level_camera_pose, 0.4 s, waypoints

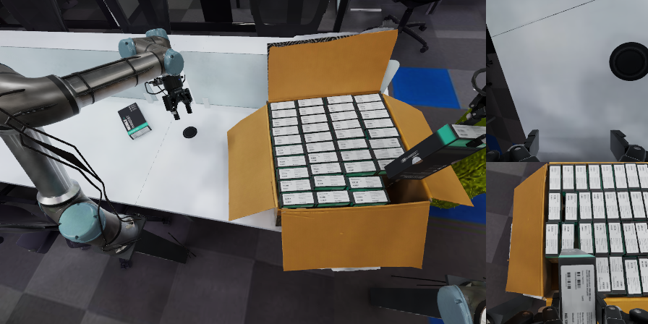R 454 440 288, -24 97 -1, -3 0 100, 41. L -321 705 632, 14 81 -57, 36 49 79, 82. Camera 879, -8 87 49, 100 10 0
R613610322476597499497500600041 L420676408514581443536549579082

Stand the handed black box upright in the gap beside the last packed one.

R613610322476597499497500600001 L381696438510597479480523595082
